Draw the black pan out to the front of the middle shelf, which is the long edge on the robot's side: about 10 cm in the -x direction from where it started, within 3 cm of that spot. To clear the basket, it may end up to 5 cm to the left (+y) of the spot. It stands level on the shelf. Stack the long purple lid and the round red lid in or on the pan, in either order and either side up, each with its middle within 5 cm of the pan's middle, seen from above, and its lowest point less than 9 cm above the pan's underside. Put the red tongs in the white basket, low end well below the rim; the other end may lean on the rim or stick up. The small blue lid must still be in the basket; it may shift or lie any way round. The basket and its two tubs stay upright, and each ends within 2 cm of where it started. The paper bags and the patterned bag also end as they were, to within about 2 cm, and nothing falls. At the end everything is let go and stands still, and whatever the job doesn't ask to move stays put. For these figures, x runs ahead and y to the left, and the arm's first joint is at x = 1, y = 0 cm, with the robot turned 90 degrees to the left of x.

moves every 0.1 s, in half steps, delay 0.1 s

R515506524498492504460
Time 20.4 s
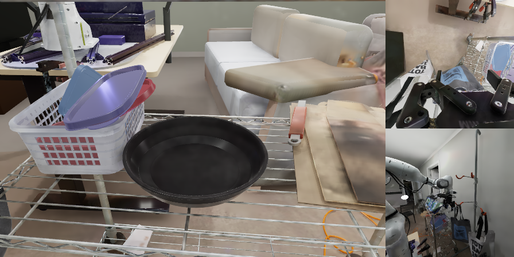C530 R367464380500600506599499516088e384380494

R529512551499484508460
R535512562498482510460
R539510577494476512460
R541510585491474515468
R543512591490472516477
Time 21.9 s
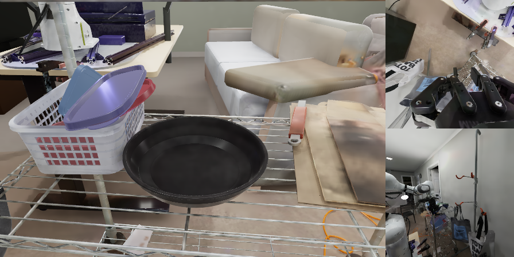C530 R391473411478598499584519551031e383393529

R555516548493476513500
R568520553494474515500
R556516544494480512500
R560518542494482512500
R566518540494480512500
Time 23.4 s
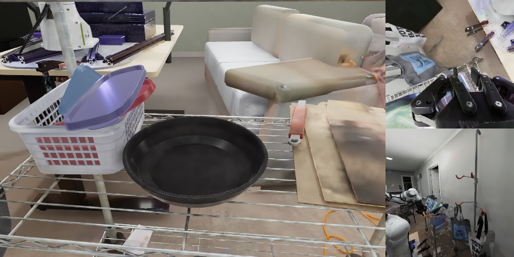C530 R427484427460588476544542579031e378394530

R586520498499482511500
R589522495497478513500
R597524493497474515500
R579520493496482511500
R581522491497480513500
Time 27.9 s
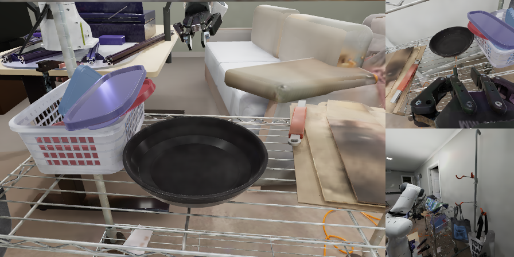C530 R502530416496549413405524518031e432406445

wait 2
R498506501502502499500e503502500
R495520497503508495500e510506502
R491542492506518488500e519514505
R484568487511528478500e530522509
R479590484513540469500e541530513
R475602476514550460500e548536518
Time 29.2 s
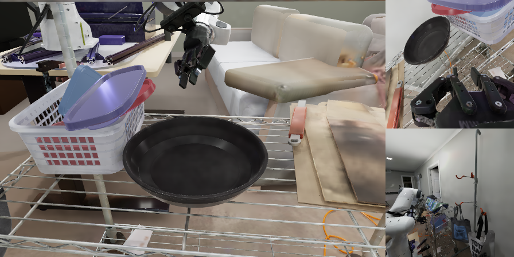C530 R496553404480557420433551554031e444415451

R527540419482562427500e552542551
R540518416479556427500e547538552
R548502420479550430500e542536551
R553490429481544433500e535530549
R552484440482536440500e530526543
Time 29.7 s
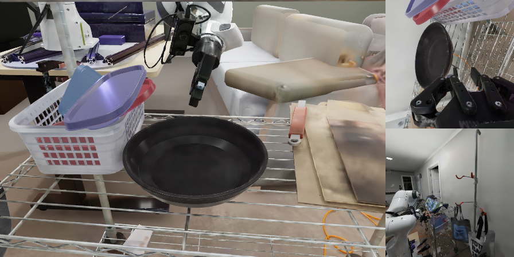C530 R502556387478557421481577561031e453421460

R545484454485528450500e522522534
R529494472491520464500e516518523
R511508488497514477500e512514511
R496518498501510486500
R490522503504510492500
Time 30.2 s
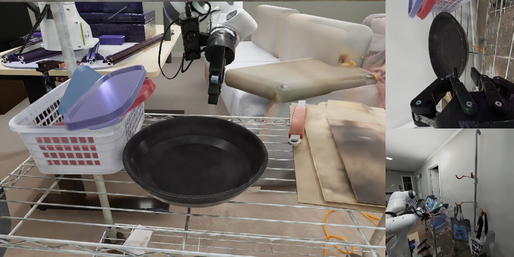C530 R511551379483554418507584554031e456423466

R487522503503508495500
R487520503503508495500
R487520503503508495500
R490516503503506495500
R493512503
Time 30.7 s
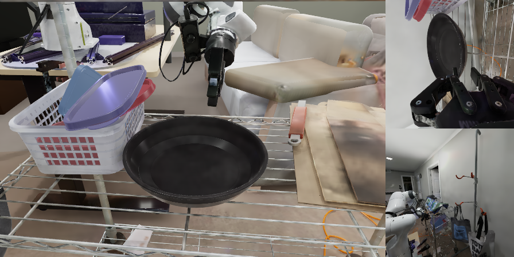C530 R510552379482555418510583554031e456424466

R496506501
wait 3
R496502498
R493508495
R490514485
R490522475
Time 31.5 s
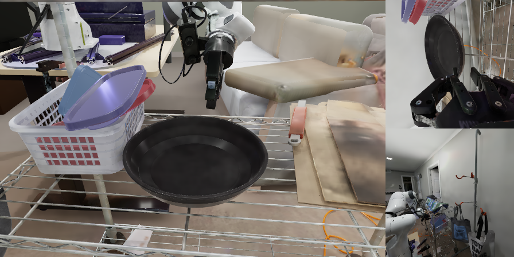C530 R509554379482556419512583555031e457425466

R489528465
R494530458
R499524464
R504522466
R506518469
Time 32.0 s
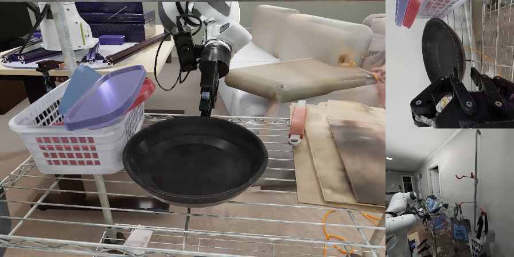C530 R506558373480557420513582556031e457428463

R506516472
R508512478
R506510479
R508510481
R506508482
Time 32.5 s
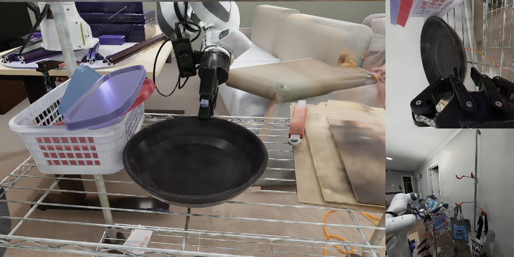C530 R506561370480557420513582556031e458431461

R506506482
R506506485
R507504487498496501494
R507504489498496501494
R508502491498496501494
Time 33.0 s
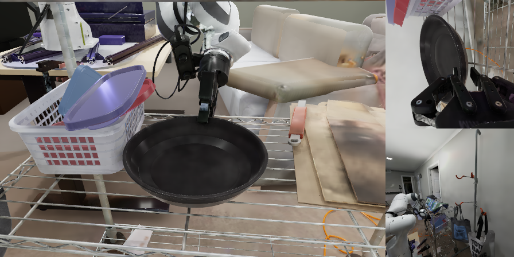C530 R505562368480557420513582555027e458432460

R507502492
R506502495
R506500495
R505500496498496501495
R505502496498498501495
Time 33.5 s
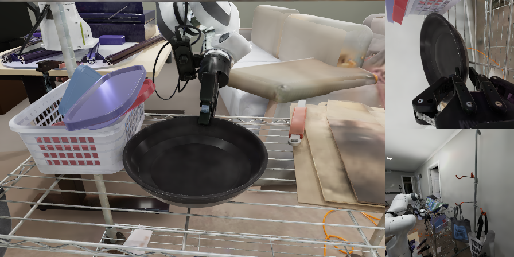C530 R506562367481557420513582555023e458432460

R502502499500498500495
R503500500
R500500500
hold
R500500500500500500495
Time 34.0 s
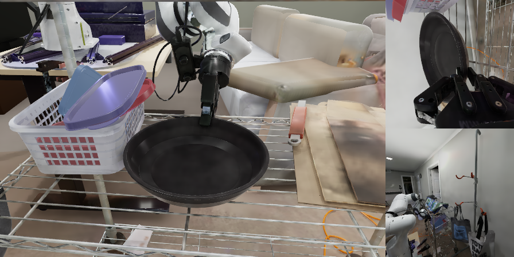C530 R506562367482556419512583555018e458433460

R500500503500500500495
R500500503500502500495
hold
hold
hold
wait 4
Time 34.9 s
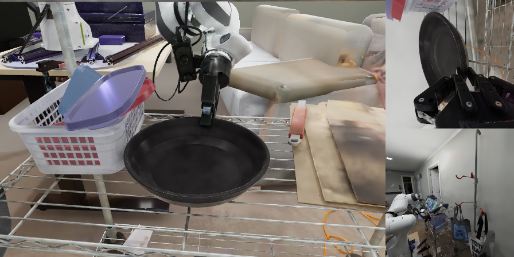C530 R506562367482556419512583555018e458433459

hold
hold
hold
hold
hold
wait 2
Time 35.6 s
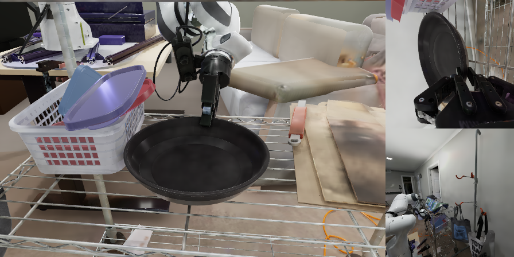C530 R507563367482556420512583555017e458433459

R498486507
R499472514
R502472544
R507472572
R504472569
R503472577
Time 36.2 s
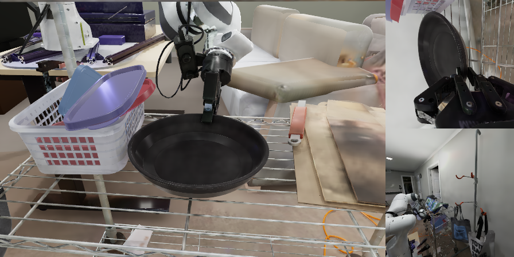C530 R508562373481557420513582556017e458432461

R499472575
R495472561
R494472556
R494472546
R494472541
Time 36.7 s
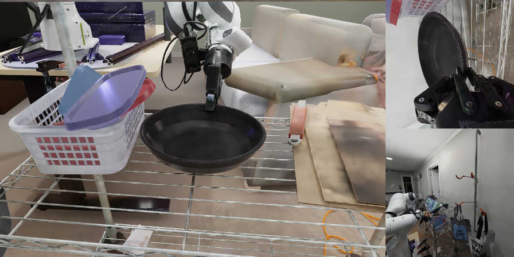C530 R510562386481557420512582556017e459429467

R494472531
R493476523
R494480518
R494484515
R494486515
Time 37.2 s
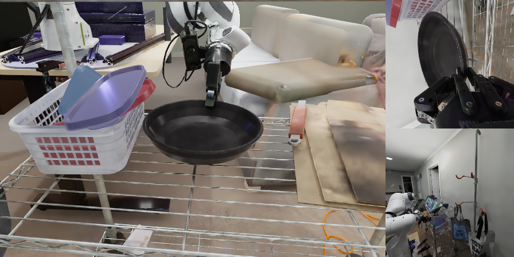C530 R510563392481557420512582556017e459428470

R494492512
R494498512
R495500509
R493500508
R494500505
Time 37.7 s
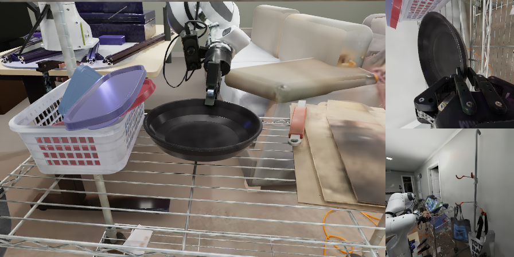C530 R510563393481557420512582555017e459428471

R494500505497498500514
R494500505497498500514
R494500505497498500512
hold
R501494494
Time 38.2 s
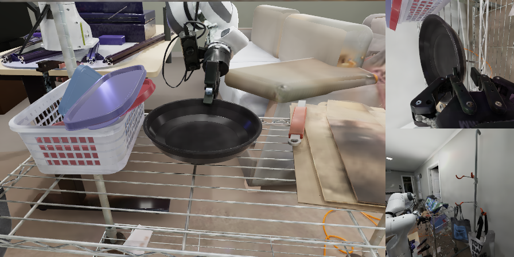C530 R509563395481556420512583555031e459428471

R502494493
R504494492
R502496493
R502498496
hold
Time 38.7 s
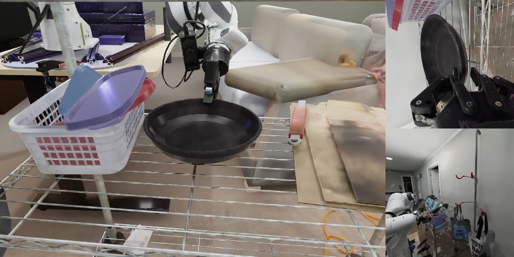C530 R509563394481555419512583554031e459428472

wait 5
R504486512
R506472523
R506454533
R504442540
R476434537490504498500
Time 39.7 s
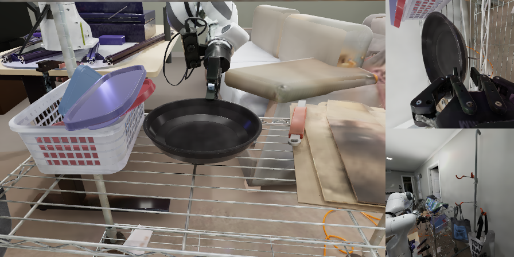C530 R511560396483555418511583554031e459426474

R448432532480506498500
R421434523469508497500
R407436516461508496500
R424450510466506496500
R424450508465504495500
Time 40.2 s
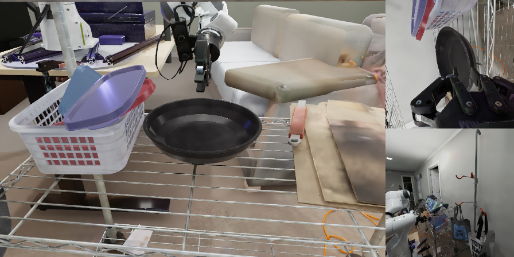C530 R502551401483544412515590542031e456420480

R423444506462504495500
R437450502468504495500
R440450505471504495500
R444452504471504495500
R447454504472504497500
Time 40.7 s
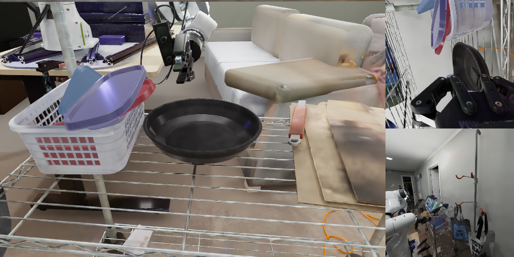C530 R490545402482527405520595523031e456419488

R457460504477502498500
R464466503480502498500
R470468501483502498500
R476472502483502498500
R478474502484502500500
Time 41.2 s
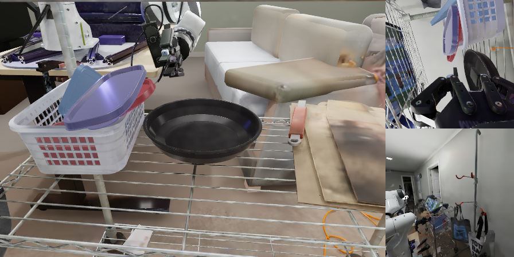C530 R482540402481516403523597511031e455419491

R481476502486502501500
R481478502486502501500
R481480502487502500500
R484484503488502502500
R490488500491502502500
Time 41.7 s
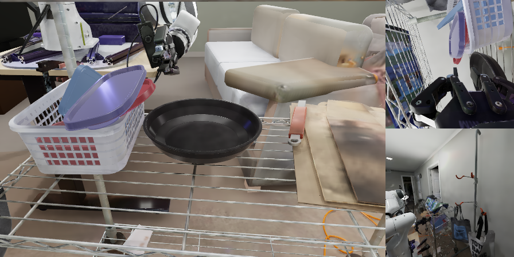C530 R479537402481510402524597505031e455419493

R496490501491502502500
R497490500494502502500
R497492500494502502500
R498492501494502502500
R498494501
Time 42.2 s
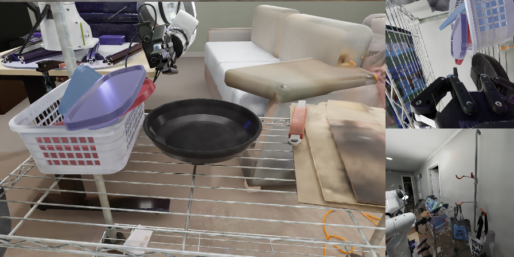C530 R478536402481508402524597503031e455419493

hold
hold
hold
hold
hold
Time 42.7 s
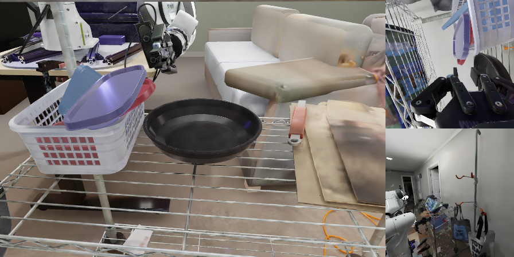C530 R477535402481506402524597501031e455419494

hold
hold
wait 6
R494506492498500501500
R490512485497500503500
R486512467
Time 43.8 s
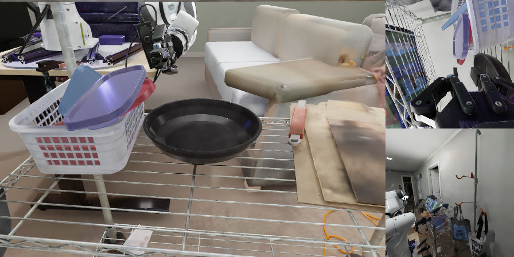C530 R477536403480506402524597501031e456420494

R487512452
R489508439
R496504434
R499506444
R501510453502496496500
